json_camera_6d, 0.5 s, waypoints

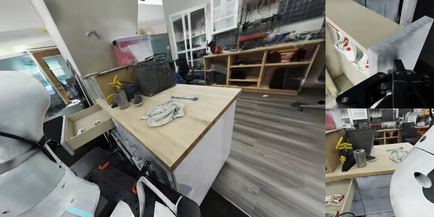R -805 293 822, 35 15 92, -34 94 -2, 0. Camera 379, -22 -86 -47
{"arm": {"position": [-0.805, 0.293, 0.822], "rotation": [0.872, 0.307, -0.380, -0.340, 0.940, -0.020], "gripper": 0.000}}

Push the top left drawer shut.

{"arm": {"position": [-0.774, 0.270, 0.858], "rotation": [0.892, 0.296, -0.342, -0.312, 0.950, 0.009], "gripper": 0.000}}
